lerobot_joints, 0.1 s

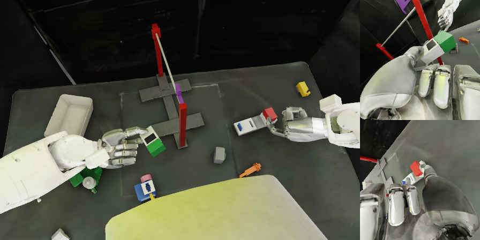R joints 77 -75 -15 81 133 -50 -26, 454 -349 93, 85 17 -50, 19 -98 0, 46, tips -54 -68 201, -50 -123 200, -27 -77 97, -7 -79 92, 11 -86 82. L joints 97 -48 -43 88 52 17 -28, 429 83 160, 7 -98 20, -21 -21 -96, 25, tips -47 77 195, -48 112 195, -27 78 98, -5 80 94, 13 86 84. Camera 171 32 800, 41 -7 -91, -17 -99 0
{"right_j1.pos": 76.6, "right_j2.pos": -74.8, "right_j3.pos": -14.8, "right_j4.pos": 80.7, "right_j5.pos": 132.7, "right_j6.pos": -50.4, "right_j7.pos": -26.3, "right_grip.pos": 48, "right_thumb_x.pos": -54.1, "right_thumb_y.pos": -67.8, "right_thumb_z.pos": 200.6, "right_index_x.pos": -50.0, "right_index_y.pos": -122.9, "right_index_z.pos": 199.9, "right_middle_x.pos": -27.2, "right_middle_y.pos": -76.9, "right_middle_z.pos": 96.7, "right_ring_x.pos": -7.4, "right_ring_y.pos": -79.2, "right_ring_z.pos": 91.6, "right_little_x.pos": 11.3, "right_little_y.pos": -86.3, "right_little_z.pos": 81.5, "left_j1.pos": 97.0, "left_j2.pos": -48.2, "left_j3.pos": -42.5, "left_j4.pos": 88.0, "left_j5.pos": 51.7, "left_j6.pos": 16.6, "left_j7.pos": -27.7, "left_grip.pos": 26, "left_thumb_x.pos": -47.2, "left_thumb_y.pos": 76.5, "left_thumb_z.pos": 194.7, "left_index_x.pos": -48.4, "left_index_y.pos": 112.4, "left_index_z.pos": 194.9, "left_middle_x.pos": -26.6, "left_middle_y.pos": 77.9, "left_middle_z.pos": 98.5, "left_ring_x.pos": -5.5, "left_ring_y.pos": 79.5, "left_ring_z.pos": 93.5, "left_little_x.pos": 12.5, "left_little_y.pos": 85.5, "left_little_z.pos": 84.1}

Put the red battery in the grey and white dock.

{"right_j1.pos": 76.6, "right_j2.pos": -74.8, "right_j3.pos": -14.8, "right_j4.pos": 80.7, "right_j5.pos": 132.7, "right_j6.pos": -50.4, "right_j7.pos": -26.3, "right_grip.pos": 50, "right_thumb_x.pos": -53.9, "right_thumb_y.pos": -68.2, "right_thumb_z.pos": 200.5, "right_index_x.pos": -49.7, "right_index_y.pos": -122.3, "right_index_z.pos": 199.9, "right_middle_x.pos": -27.2, "right_middle_y.pos": -76.9, "right_middle_z.pos": 96.6, "right_ring_x.pos": -7.5, "right_ring_y.pos": -79.2, "right_ring_z.pos": 91.5, "right_little_x.pos": 11.3, "right_little_y.pos": -86.3, "right_little_z.pos": 81.5, "left_j1.pos": 95.4, "left_j2.pos": -54.8, "left_j3.pos": -38.0, "left_j4.pos": 95.0, "left_j5.pos": 49.9, "left_j6.pos": 4.8, "left_j7.pos": -25.9, "left_grip.pos": 0, "left_thumb_x.pos": -47.3, "left_thumb_y.pos": 76.0, "left_thumb_z.pos": 194.9, "left_index_x.pos": -48.2, "left_index_y.pos": 111.9, "left_index_z.pos": 194.8, "left_middle_x.pos": -26.6, "left_middle_y.pos": 77.9, "left_middle_z.pos": 98.5, "left_ring_x.pos": -5.4, "left_ring_y.pos": 79.5, "left_ring_z.pos": 93.6, "left_little_x.pos": 12.5, "left_little_y.pos": 85.5, "left_little_z.pos": 84.1}
